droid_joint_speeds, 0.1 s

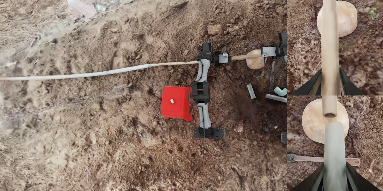R joints 10 139 128 -66 -19 -80, 508 -114 122, 17 37 -91, 98 2 19, 30. L joints 0 139 109 -49 47 89, 500 146 82, 14 -73 -67, -98 -2 -19, 24. Camera 23 -21 1811, 12 40 -91, 6 -91 -40

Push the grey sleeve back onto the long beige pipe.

[0.00, 0.00, 0.00, 0.00, 0.00, 0.00, 1.00, 0.00, 0.00, 0.00, 0.00, 0.00, 0.00, 1.00]
